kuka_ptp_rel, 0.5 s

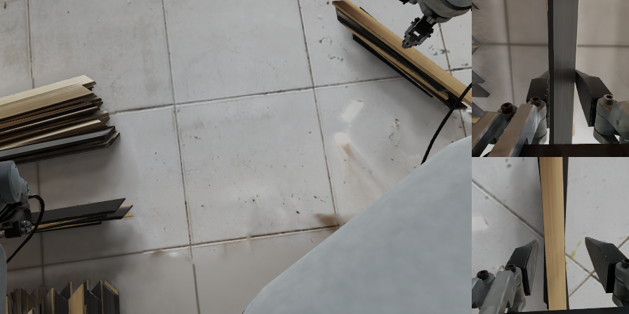R joints -44 13 -31 81 68 -40 -11, 309 -530 121, 8 2 -100, 24 -97 -1, 46. L joints 34 -54 16 -79 -130 -2 -79, 456 269 117, 4 8 -100, 89 -45 0, 23. Camera 113 50 1188, 19 -14 -97, -60 -80 0

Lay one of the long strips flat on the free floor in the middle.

R: GRIP(45.5)
L: PTP_REL {A1 -0.33, A2 0.54, A3 0.94, A4 -1.99, A5 -0.26, A6 1.02, A7 -0.77}
L: GRIP(0.0)
